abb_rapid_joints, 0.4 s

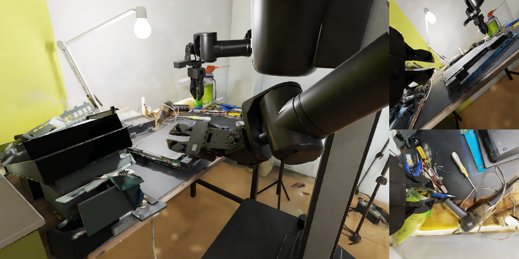R joints -46 -32 58 -86 43 57 90, 493 -261 75, 3 -9 -100, 97 -24 5, 26. L joints 69 25 4 -118 -105 18 27, 209 289 114, 94 -23 -24, -6 61 -79, 14. Camera -164 714 361, 53 -76 -37, -82 -57 0
T_ROB_R: MoveAbsJ [-45.9,-32.4,57.6,-85.8,42.8,56.6,89.5], vmax, fine, tool0;
T_ROB_R: g_MoveTo 25.5;
T_ROB_L: MoveAbsJ [69.0,25.3,4.4,-118.0,-105.1,17.6,27.2], vmax, fine, tool0;
T_ROB_L: g_MoveTo 14.1;

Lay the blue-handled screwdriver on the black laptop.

T_ROB_R: MoveAbsJ [-46.4,-32.3,58.9,-82.4,39.3,54.7,85.8], vmax, fine, tool0;
T_ROB_R: g_MoveTo 25.9;
T_ROB_L: g_MoveTo 14.4;
